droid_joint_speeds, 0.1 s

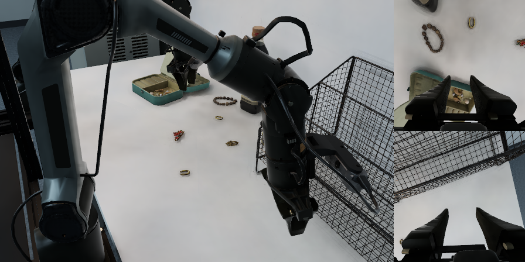R joints -20 95 -59 0 46 -1, 315 -412 89, 17 -6 -98, -34 -94 0, 59. L joints -19 118 -90 -4 60 41, 402 152 73, 7 -2 -100, -85 -52 -5, 39. Camera -8 -715 507, 38 76 -53, 89 -45 0

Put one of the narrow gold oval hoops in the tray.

[0.00, 0.00, 0.00, 0.00, 0.00, 0.00, 0.40, -0.22, 0.34, -0.52, 0.01, 0.13, -0.44, 0.61]
